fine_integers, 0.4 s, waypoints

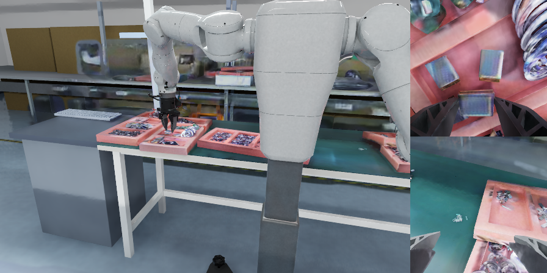R 356 -418 166, 74 28 -61, 36 -93 0, 79. L 347 550 53, -1 -1 -100, -43 -90 1, 37. Camera -859 0 464, 91 28 -32, 29 -96 0
35601,-41765,16644,-26397,-4887,-13006,7880,34707,55019,5266,30556,-6985,-55,3659

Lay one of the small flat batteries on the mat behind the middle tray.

35601,-41765,16644,-26397,-4887,-13006,7880,47623,45947,8877,31528,-5723,1680,0
